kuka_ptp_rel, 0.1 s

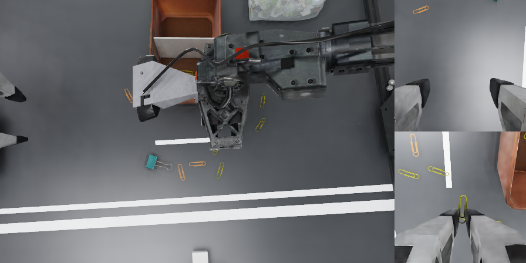R joints -5 19 1 0 74 -4, 28 -44 126, 1 -2 -100, 100 0 1, 6. L joints 7 -51 57 -3 53 3, 18 257 184, 3 -51 -86, -100 -8 1, 56. Camera -130 6 714, 21 -2 -98, -6 -100 1

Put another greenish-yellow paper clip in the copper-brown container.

R: PTP_REL {A1 -2.44, A2 2.94, A3 -4.24, A4 -0.12, A5 1.30, A6 -4.80}
R: GRIP(0.0)
L: GRIP(57.4)
